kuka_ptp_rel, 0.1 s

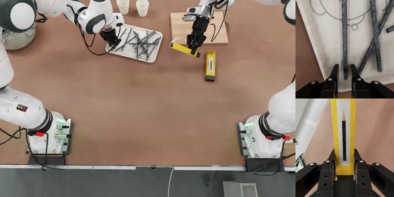R joints -5 49 34 -92 17 91 -86, 387 -187 114, -82 30 -48, 57 44 -70, 30. L joints -18 28 -12 -125 13 152 -12, 483 250 27, 0 0 -100, -47 -88 0, 22. Camera -222 21 1028, 35 2 -94, 2 -100 -1

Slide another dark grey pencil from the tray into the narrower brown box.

R: GRIP(0.3)
L: PTP_REL {A1 -0.03, A2 0.03, A3 0.01, A4 -0.02, A5 0.02, A6 0.05, A7 -0.03}
L: GRIP(22.0)
